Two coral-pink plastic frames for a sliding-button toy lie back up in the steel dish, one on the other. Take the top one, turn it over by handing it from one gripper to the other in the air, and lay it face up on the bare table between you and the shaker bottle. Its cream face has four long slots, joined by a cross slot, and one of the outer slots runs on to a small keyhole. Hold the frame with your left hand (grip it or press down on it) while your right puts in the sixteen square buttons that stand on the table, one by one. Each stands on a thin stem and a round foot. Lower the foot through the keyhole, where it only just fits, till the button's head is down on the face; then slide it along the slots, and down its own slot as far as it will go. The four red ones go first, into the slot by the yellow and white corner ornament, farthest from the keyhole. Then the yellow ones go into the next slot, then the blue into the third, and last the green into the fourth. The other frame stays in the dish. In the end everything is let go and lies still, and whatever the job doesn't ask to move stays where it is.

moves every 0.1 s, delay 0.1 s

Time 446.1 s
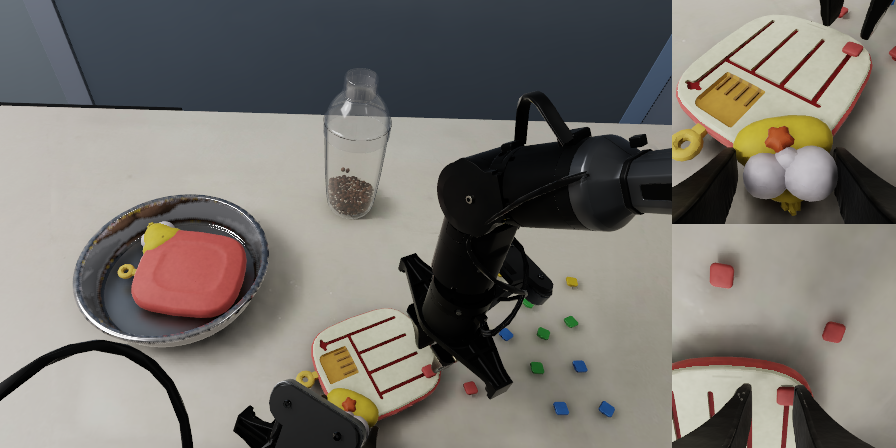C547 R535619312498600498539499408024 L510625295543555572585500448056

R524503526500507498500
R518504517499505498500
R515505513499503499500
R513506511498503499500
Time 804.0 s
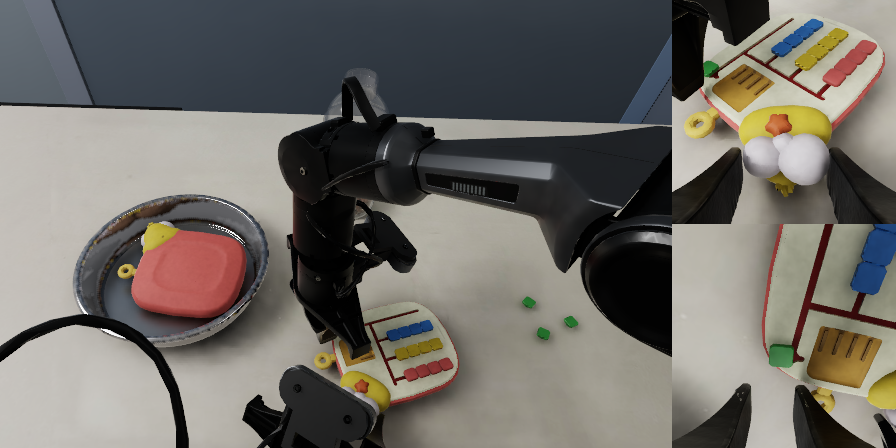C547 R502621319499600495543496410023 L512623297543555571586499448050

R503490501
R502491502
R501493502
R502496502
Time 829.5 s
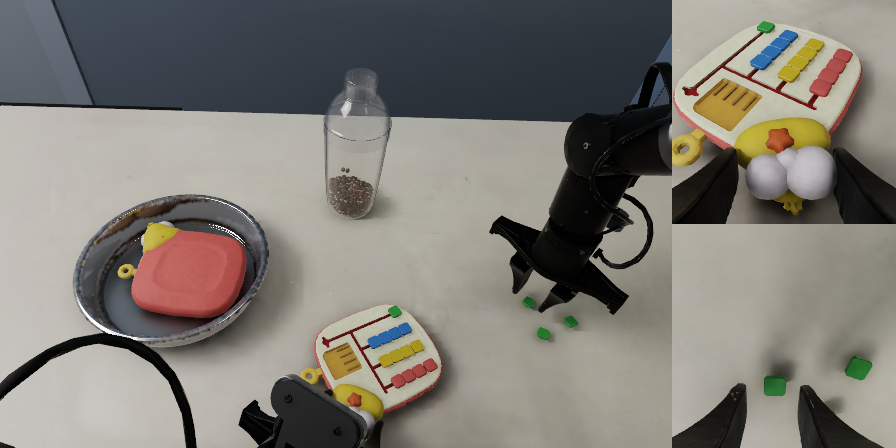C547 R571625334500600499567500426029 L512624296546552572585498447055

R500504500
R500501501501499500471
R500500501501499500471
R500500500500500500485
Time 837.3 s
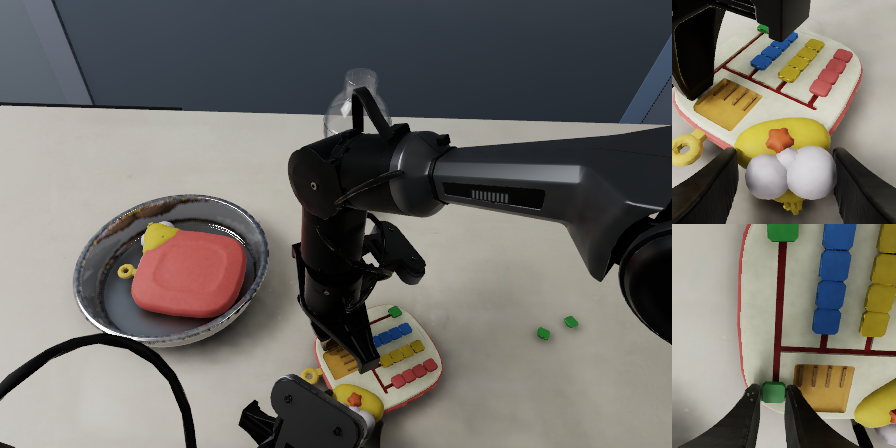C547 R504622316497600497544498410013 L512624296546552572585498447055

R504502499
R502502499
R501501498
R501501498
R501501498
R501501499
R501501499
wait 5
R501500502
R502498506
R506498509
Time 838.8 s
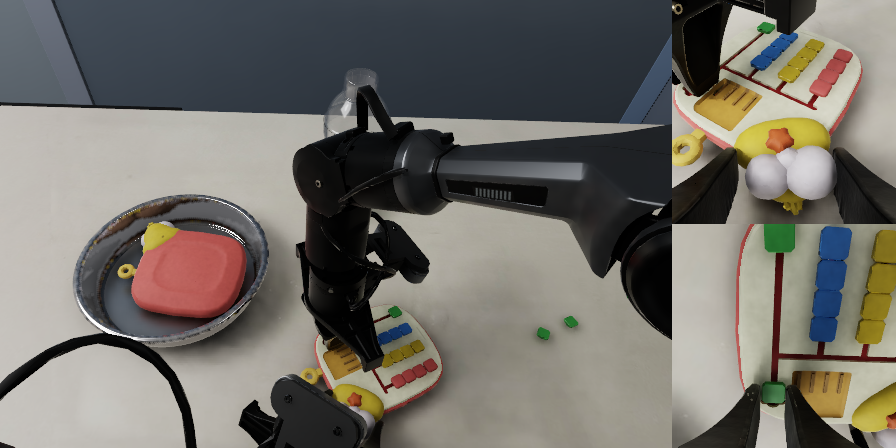C547 R506622317498600496544497410013 L512624296546552572585498447055

R509498511
R506498510
R505498510
R505498509
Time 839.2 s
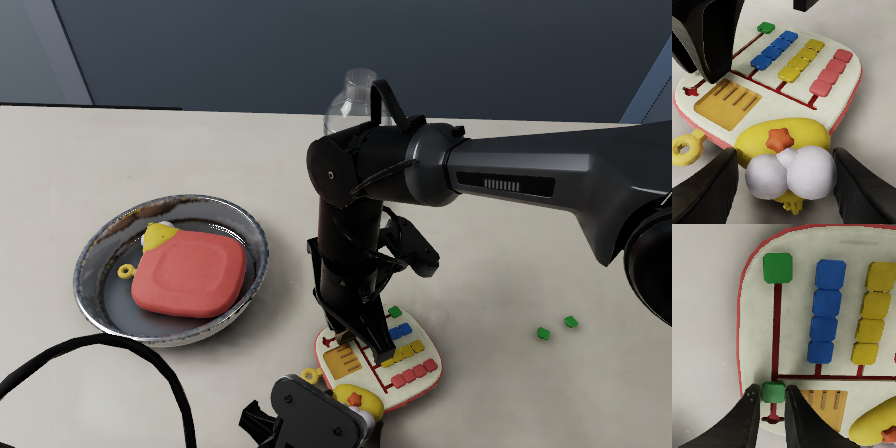C547 R509622319499600494543496410013 L512624296546552572585498447055

R506498509
R504498508
R505498508
R507498508
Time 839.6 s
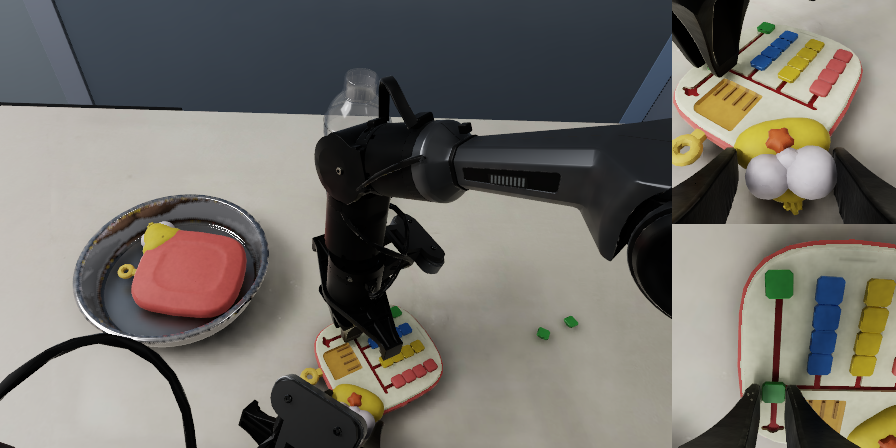C547 R510622319499600494544495410013 L512624296546552572585498447055

R508499508
R506498507
R502498506
R501498506
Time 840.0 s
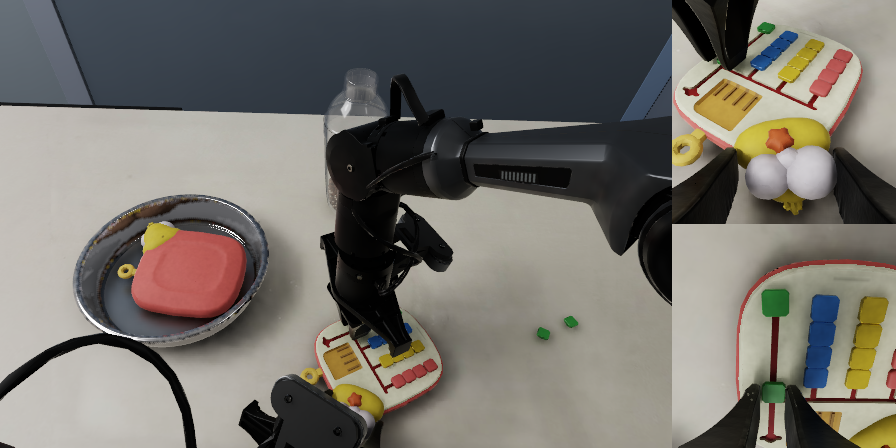C547 R513622320498600494544495410013 L512624296546552572585498447055

R500498505
R500498505
R500498505
R500498505
R499498505
R498498504
R498498503
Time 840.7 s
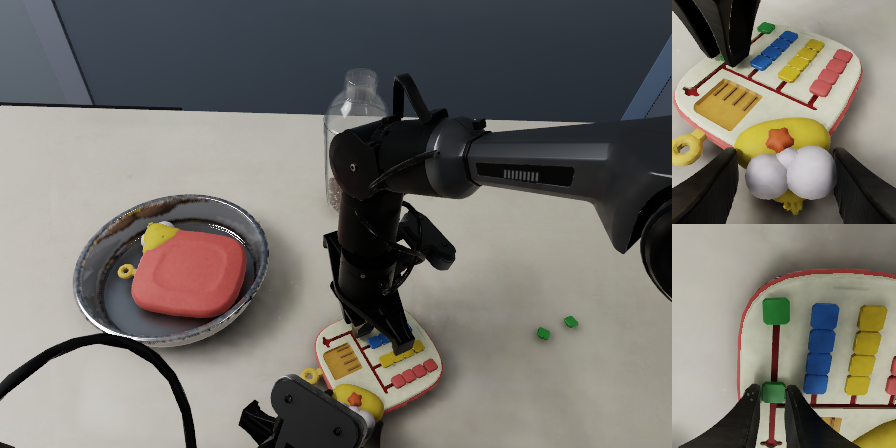C547 R514622321499600495544495410013 L512624296546552572585498447055

R496498501
R496499501
R496499501
R497499500
R497498500
R497498500
R498499500
R498499500
R498499500
R498499500
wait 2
R507499503
R515500505
R521501508
R527501511
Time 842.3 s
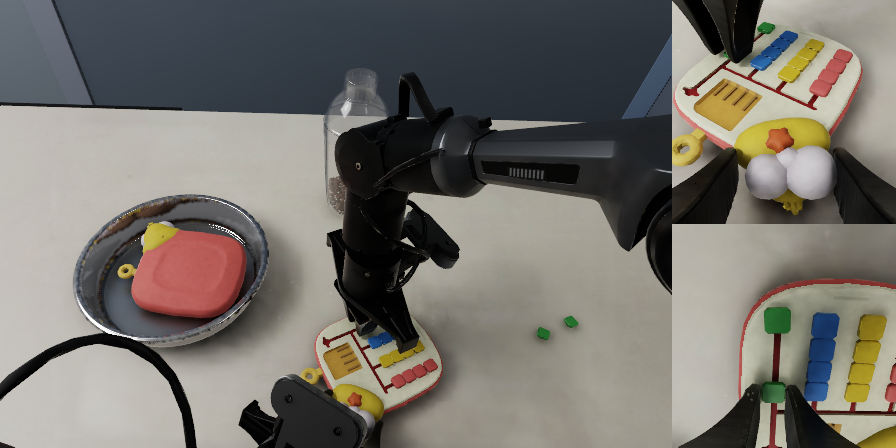C547 R516622322498600495544496410013 L512624296546552572585498447055

R524501510
R519501508
R514501505
R511501503
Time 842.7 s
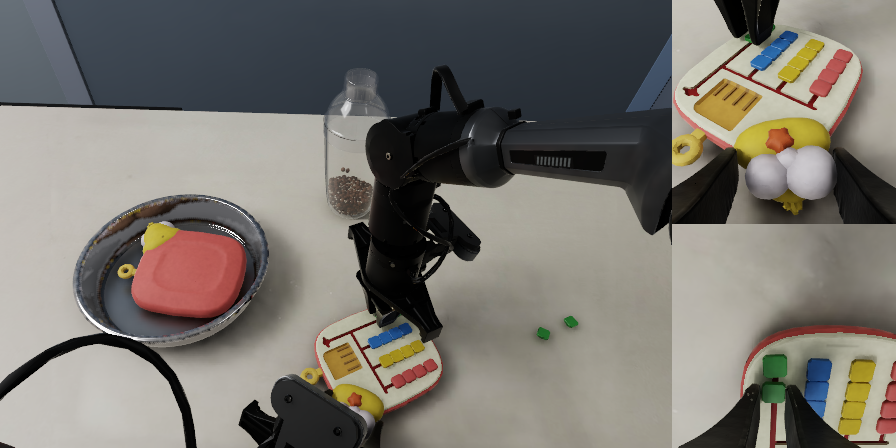C547 R521622325498600495544496410013 L512624296546552572585498447055

R507500501
R503500499
R502500499501500499514
R502500499500500499510
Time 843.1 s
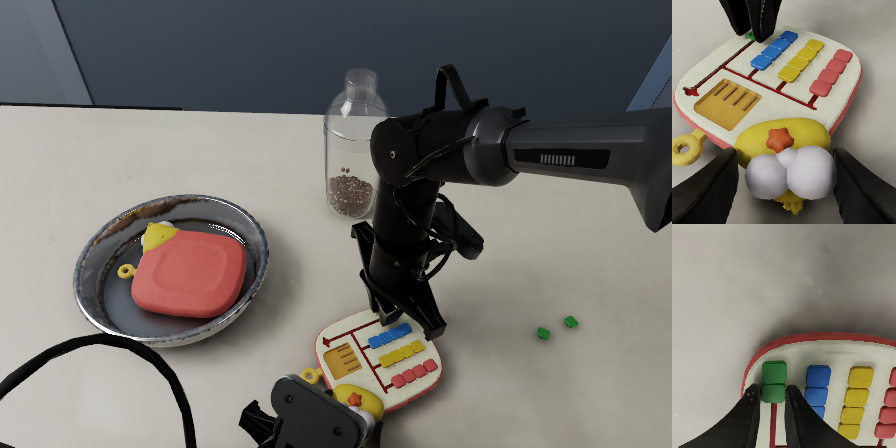C547 R522622325498600495544496410013 L512624296546552572585498447055

R502495500500500499507
R503490500
R513490501500496498500
R522491503501492498500
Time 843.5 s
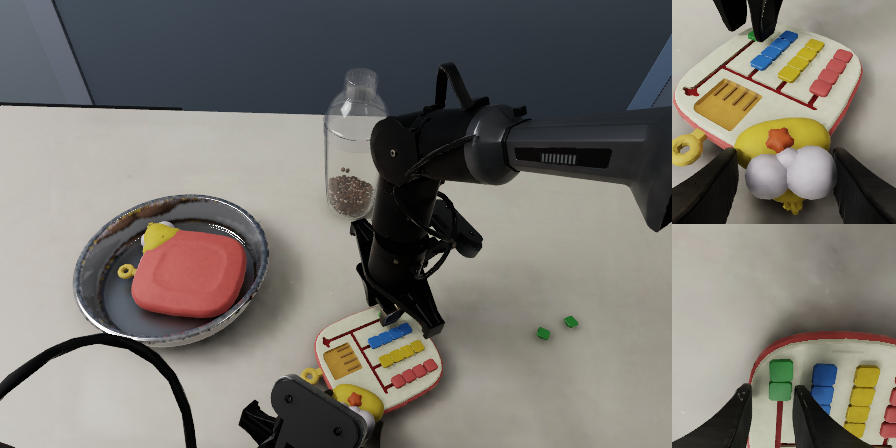C547 R521621326497600496544498410022 L512624296546552572585498447055

R536494504501487498506
R546497504500483497506
R540498503500486498500
R540499503501486498500
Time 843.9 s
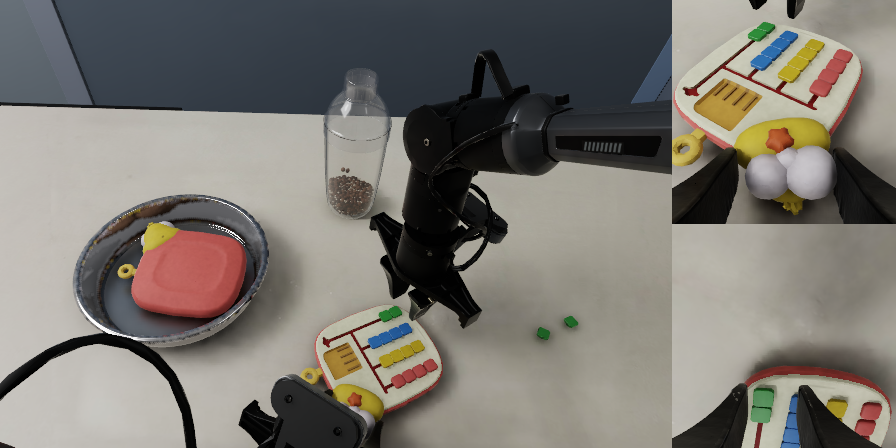C547 R530619327498600497555498416027 L512624296546552572585498447055

R542500502501486499500
R543501501501486498500
R545502499501486498500
R546502496502486498500
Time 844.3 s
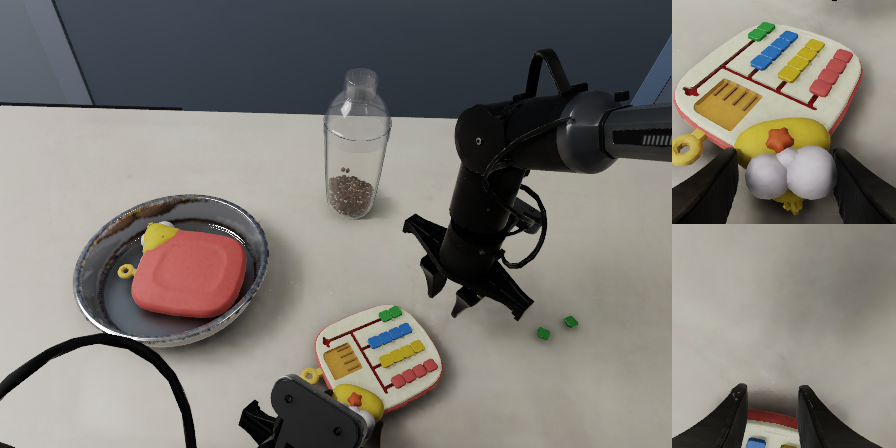C547 R543619328498600497566499425028 L512624296546552572585498447055

R547502495501486499500
R548502493501486499500
R546502492501487499500
R541502491501488498500
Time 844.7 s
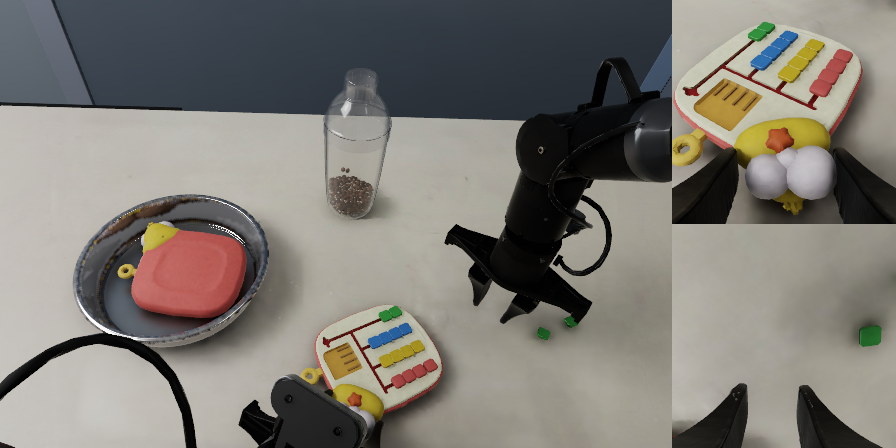C547 R559620326498600498577500436028 L512624296546552572585498447055

R531501492501490498500
R526501492501492498500
R523501492501493499500
R521501492500494499500
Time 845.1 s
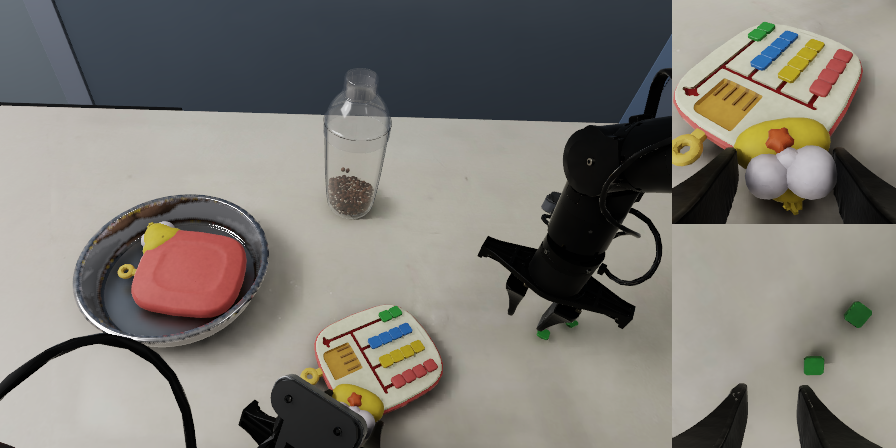C547 R567620324499600500582501443028 L512624296546552572585498447055

R518501493500494499500
R515500494500495499500
R510503496500497499500
R507506497
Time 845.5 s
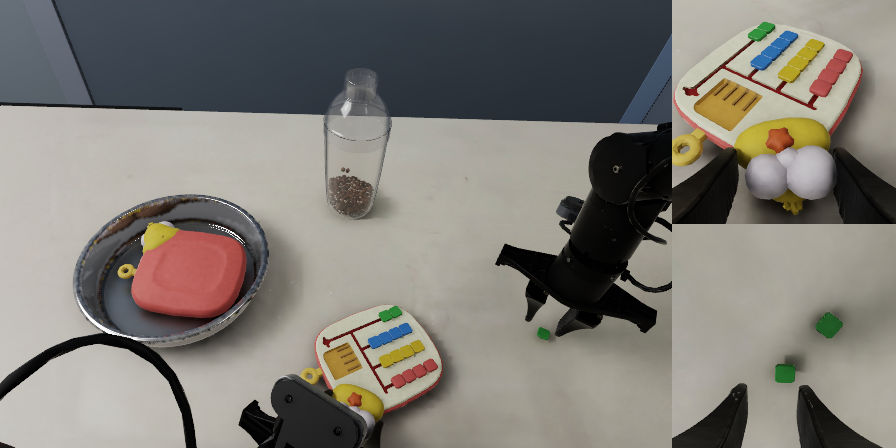C547 R571621323499600500585501447028 L512624296546552572585498447055

R505509498
R504511497
R504511496
R504509495
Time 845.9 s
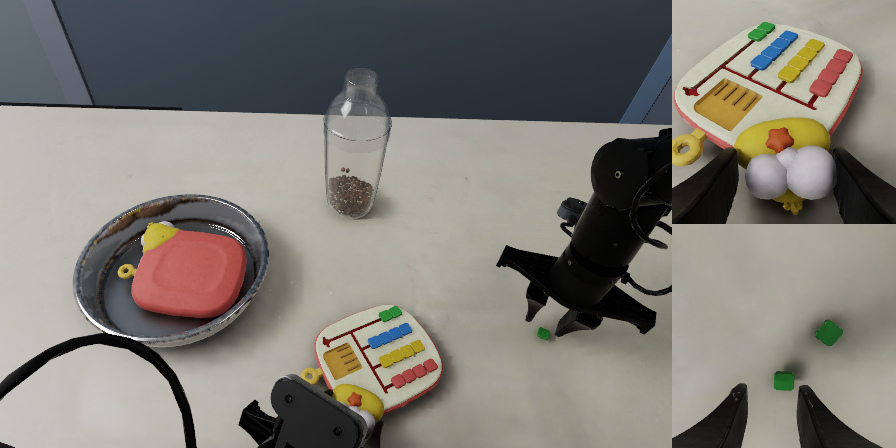C547 R571622323498600502585502447028 L512624296546552572585498447055

R504506495497499499500
R504505495498499499500
R504505495
R504503496
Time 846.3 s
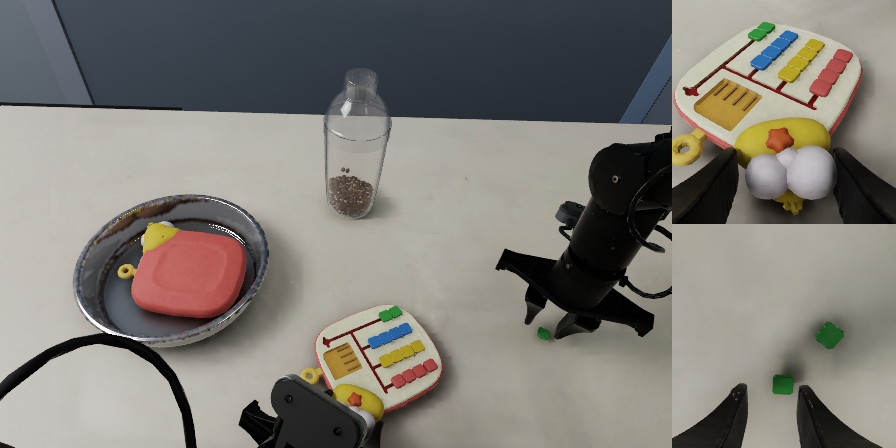C547 R572623323499600501585502447028 L512624296546552572585498447055

R503502497
R502501499
hold
hold
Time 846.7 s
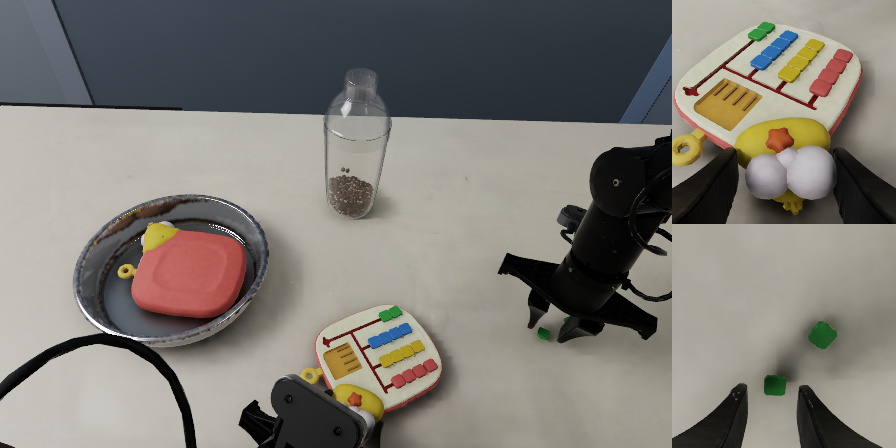C547 R572624322499600500585501448028 L512624296546552572585498447055

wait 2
R500504500
R499509499
R500508500
R500504501
R500501501500500500472
R500500501500501500472
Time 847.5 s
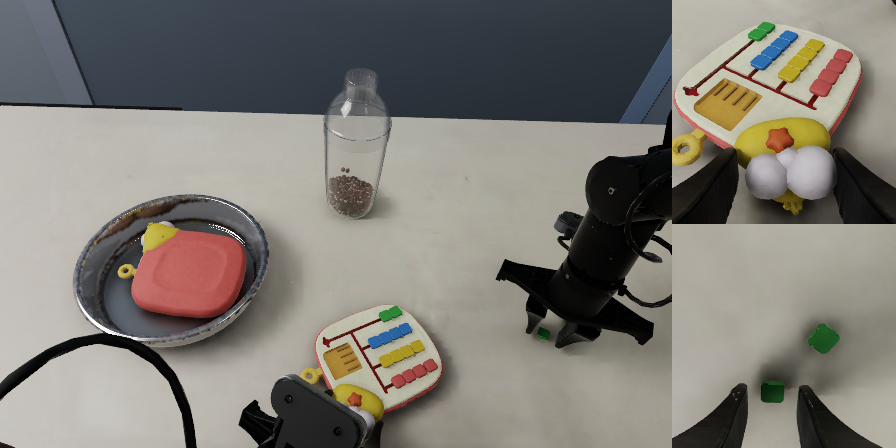C547 R572626322499600500585500448015 L512624296546552572585498447055

R499500501500501500486
R500500501500501500488
R500500501500500500488
R500500501500500500488
R493491503500502500490
R487482505500503501490
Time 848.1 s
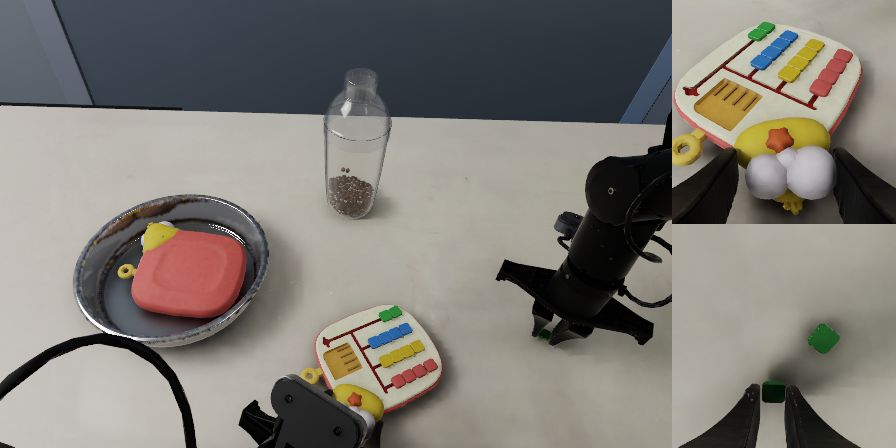C547 R572626322499600500585501448012 L512624296546552572585498447055

R474481508501506502490
R462483509501509504490
R454485510502511505490
R465490506501509504490
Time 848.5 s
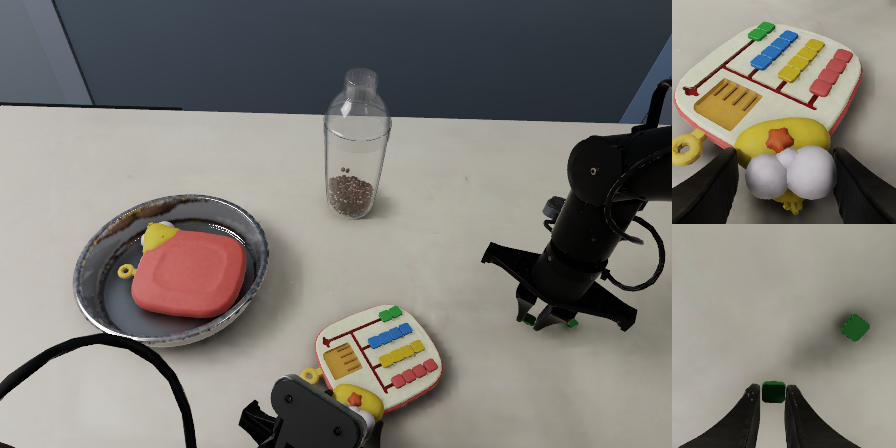C547 R564621326497600502581503442013 L512624296546552572585498447055

R465492503500509504490
R461493501500509504490
R454491501500511505490
R464493500500508505490
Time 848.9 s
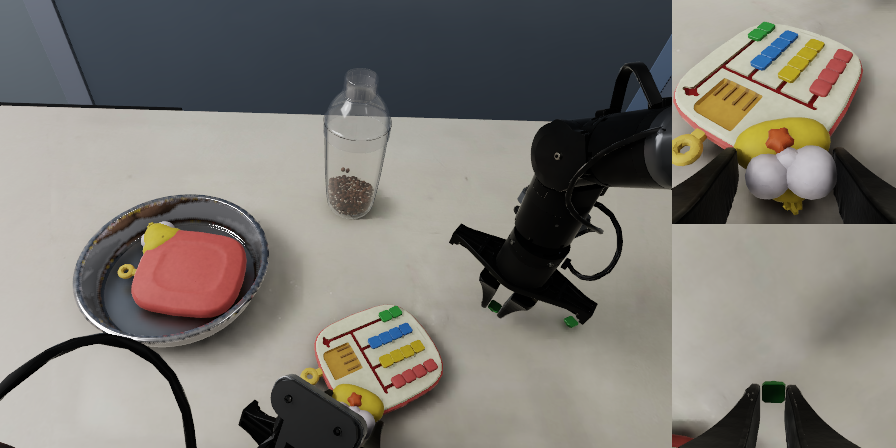C547 R554620328495600504576506435013 L512624296546552572585498447055

R464493498500509505490
R460493497500509505490
R453492497500511505490
R464493497500508504490
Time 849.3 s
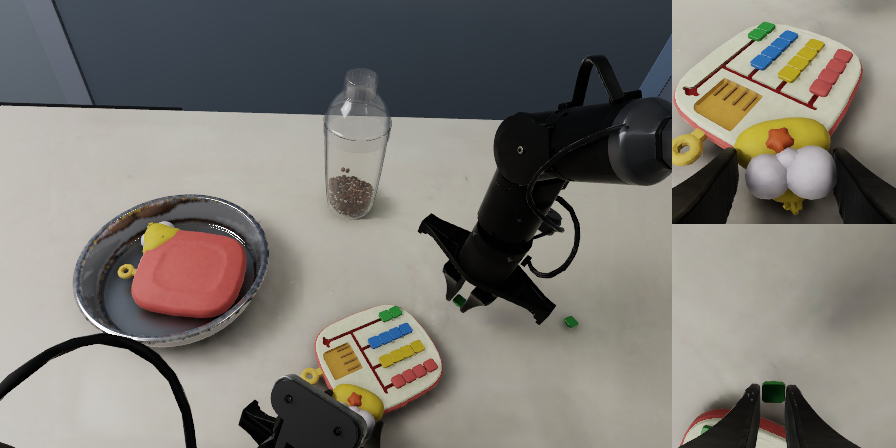C547 R543618328491599505569510429013 L512624296546552572585498447055

R465495494500508504490
R462497491500509504490
R456498491500510505490
R452498490501512506490
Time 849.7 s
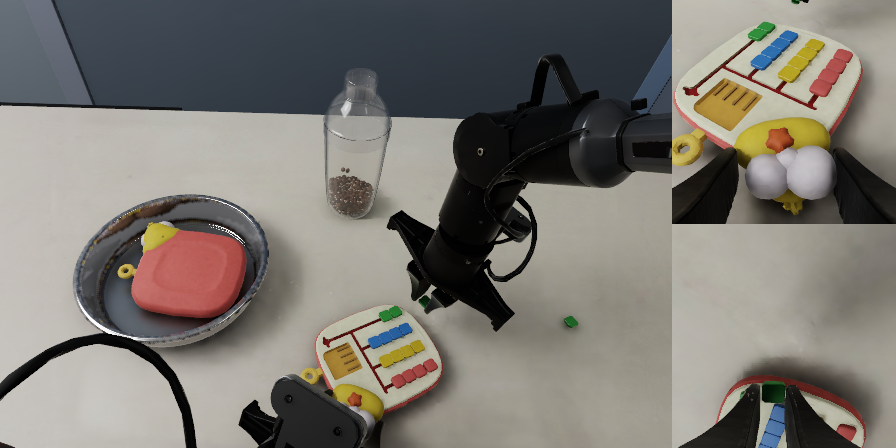C547 R530617326489599506561512422013 L512624296546552572585498447055

R452497489501512507490
R457497490501511506490
R460498489501510506490
R465498490501509505490
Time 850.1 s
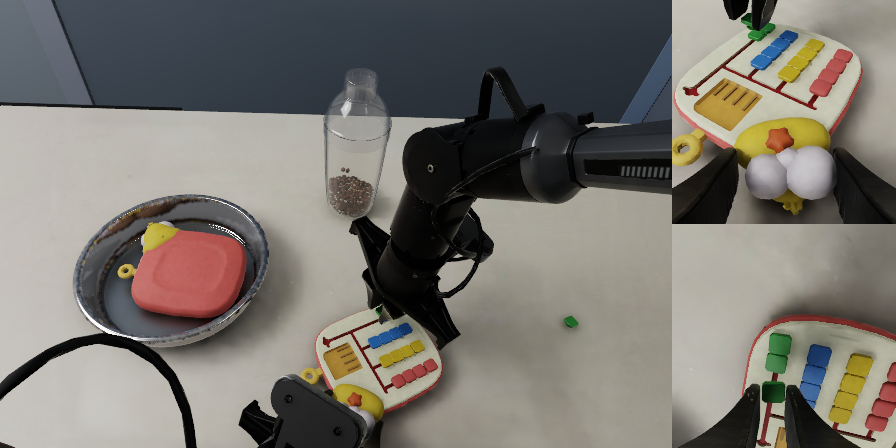C547 R517618323485598509551515415013 L512624296546552572585498447055

R469498490501508505490
R473497492501507504490
R479497494501505504490
R482498494501504503490
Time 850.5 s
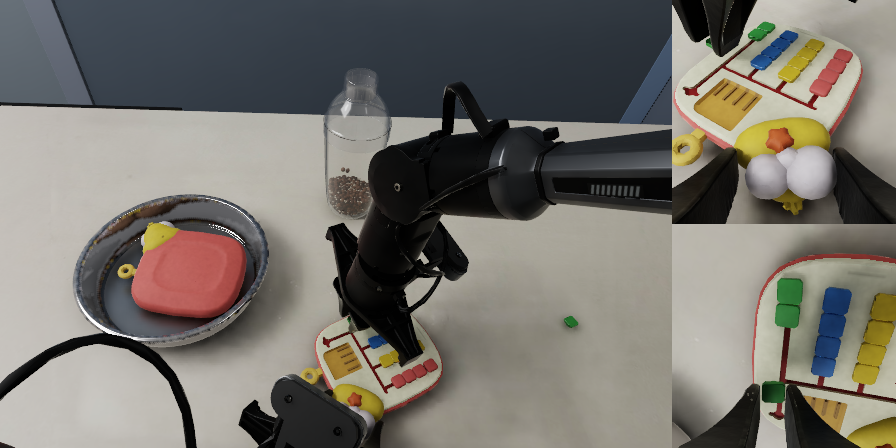C547 R511618320483598511545517412013 L512624296546552572585498447055

R484499495501502502490
R485500494
R486500495
R487500496
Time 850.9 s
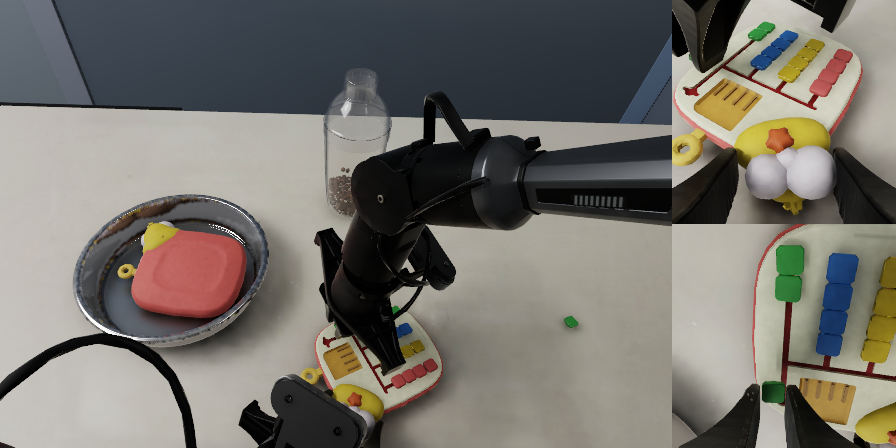C547 R507619318483598511542518411013 L512624296546552572585498447055

R487499496
R489499497
R491498498
R493497499
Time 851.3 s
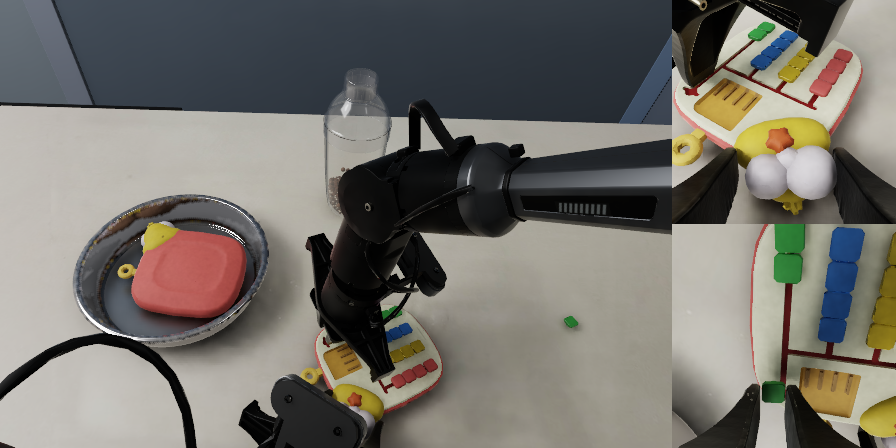C547 R505620317482598511542518411013 L512624296546552572585498447055

R494497499
R495496499
R495496500
R496497500
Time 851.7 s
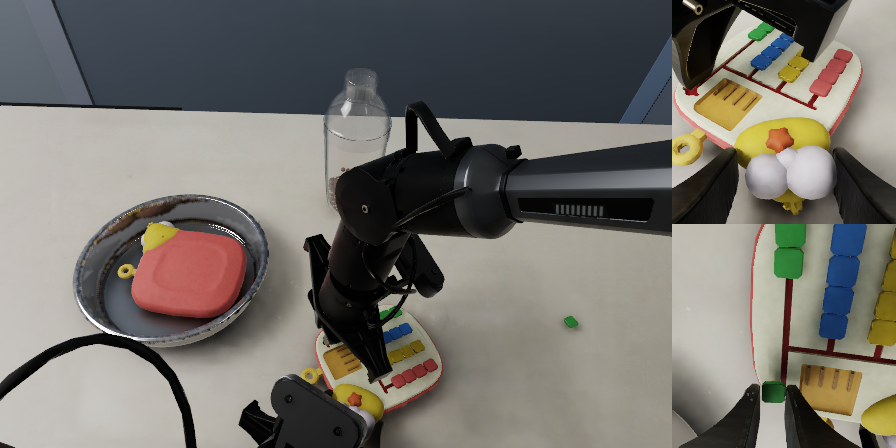C547 R504620317482598511542518411013 L512624296546552572585498447055

R497497500
R498498500
hold
hold
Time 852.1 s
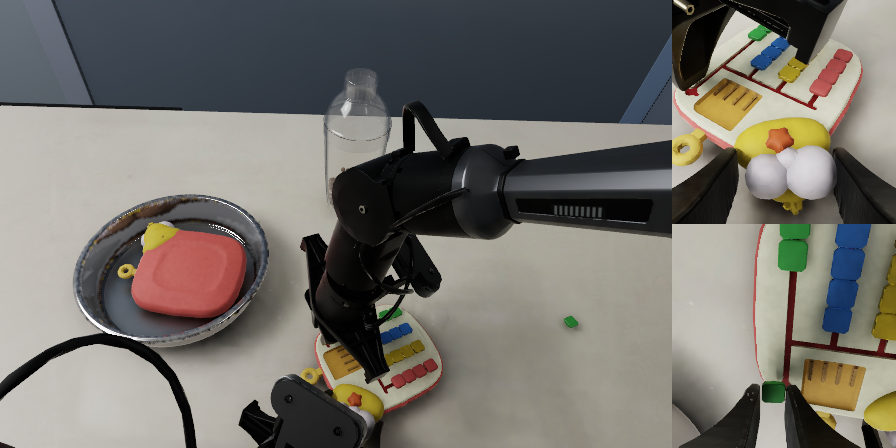C547 R503619317482598512542519411013 L512624296546552572585498447055

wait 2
R499500498
R498501496500501501490
R498501496
R499502496
R500503495
R501504496
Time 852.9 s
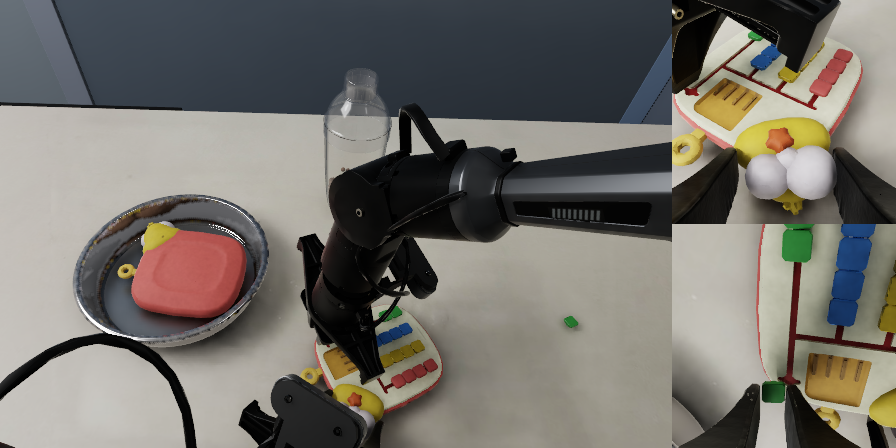C547 R502619317481597513542520411013 L512624296546552572585498447055

R502505496
R503506495
R505505494
R506505492
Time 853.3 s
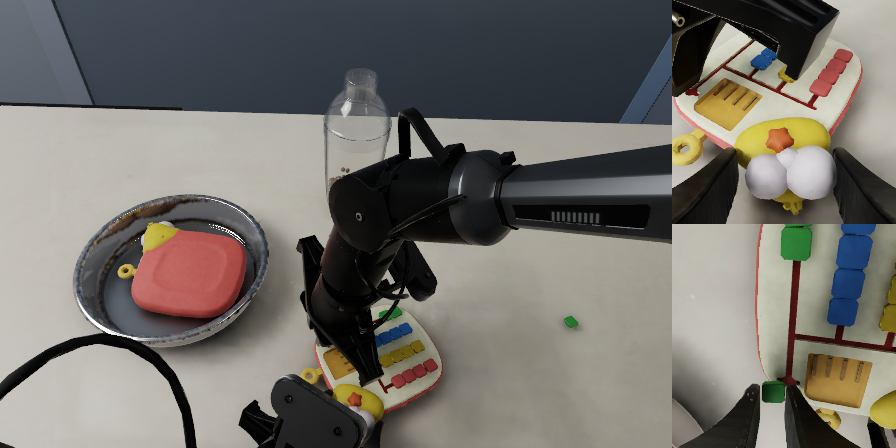C547 R502620317481597513541520411013 L512624296546552572585498447055

R507503492
R507502492
R507502493
R505502494
